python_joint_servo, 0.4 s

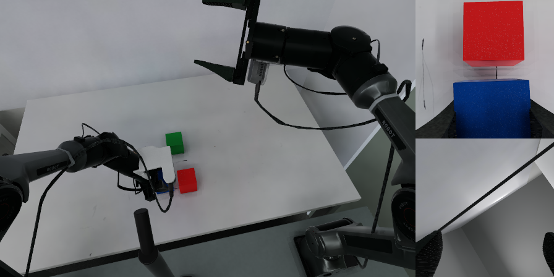R joints 2 74 -68 90 65 36, 288 -88 447, 41 91 3, -54 27 -80, 93. L joints -33 99 -51 -43 36 91, 248 46 45, 5 -43 -90, -100 -3 -4, 47. Camera -107 -14 700, 58 -11 -81, -19 -98 -1
right.servo_j([0.040, 1.287, -1.194, 1.576, 1.131, 0.637])
right.gripper.move(0.093)
left.servo_j([-0.569, 1.736, -0.885, -0.750, 0.632, 1.590])
left.gripper.move(0.047)

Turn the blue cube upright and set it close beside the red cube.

left.servo_j([-0.600, 1.811, -0.935, -0.748, 0.637, 1.586])
left.gripper.move(0.002)
